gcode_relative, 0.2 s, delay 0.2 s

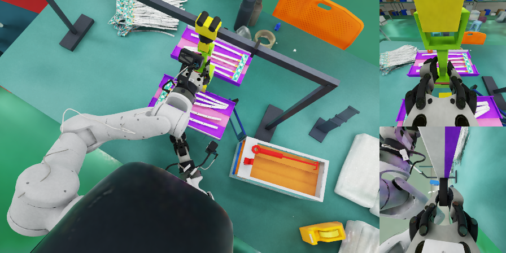R 317 121 211, 67 74 0, 1 -1 -100, 19. L 556 154 318, 98 10 -18, 10 -100 0, 20. Camera 198 -7 982, 20 12 -97, 52 -85 0

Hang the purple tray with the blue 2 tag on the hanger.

T1 G91 G1 X2.2 Y3.0 Z4.7 A0.1 B-0.3 C-0.5 S0.0
T2 G91 G1 X0.0 Y0.0 Z0.0 A0.0 B0.0 C0.0 S0.0
